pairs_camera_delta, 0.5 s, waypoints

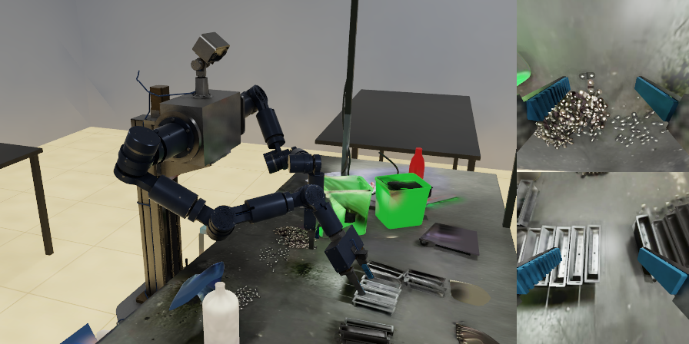R 319 330 1473, 51 86 4, -44 30 -84, 92. L 207 254 1834, 1 94 34, -33 32 -89, 80. Base. Camera 911, 0 -94 -34

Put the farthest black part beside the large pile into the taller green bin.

R: position x=+0 y=+0 z=+0 rotation rx=+0.1 ry=-0.1 rz=+0.1 | L: position x=+11 y=+21 z=+4 rotation rx=+0.5 ry=-1.3 rz=-0.6 grip=-1 | base forward=+0 left=+0 turn_left=+0.0
